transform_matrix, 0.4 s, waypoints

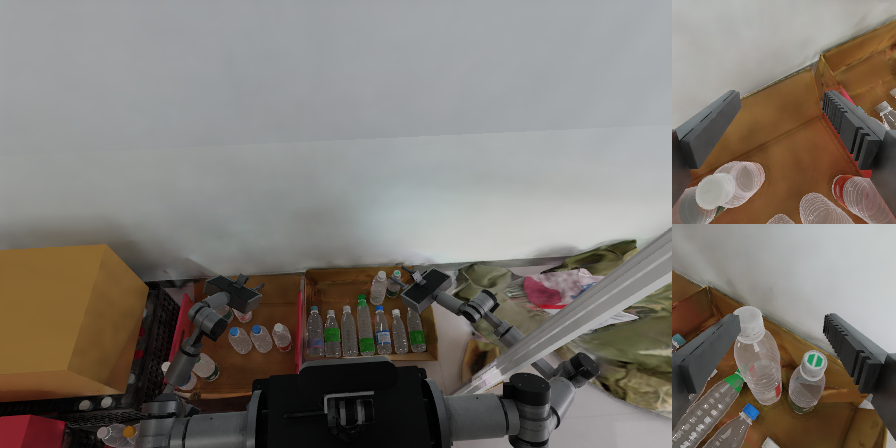R 505 -236 268, 71 52 -47, 59 -81 0, 55. L 497 270 282, 60 -35 -72, -50 -87 1, 54. Camera -85 27 1486, 56 -4 -83, -7 -100 0
right matrix: 0.385 0.585 0.714 0.505 0.273 -0.811 0.518 -0.236 0.882 -0.004 -0.472 0.268; gripper: 0.055
left matrix: 0.625 -0.501 0.599 0.497 -0.357 -0.865 -0.351 0.270 0.694 0.005 -0.720 0.282; gripper: 0.054

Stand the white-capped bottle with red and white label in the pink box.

right matrix: 0.413 0.527 0.743 0.520 0.253 -0.850 0.462 -0.281 0.875 -0.003 -0.484 0.221
left matrix: 0.591 -0.595 0.545 0.531 -0.435 -0.803 -0.407 0.154 0.680 0.004 -0.733 0.303; gripper: 0.055
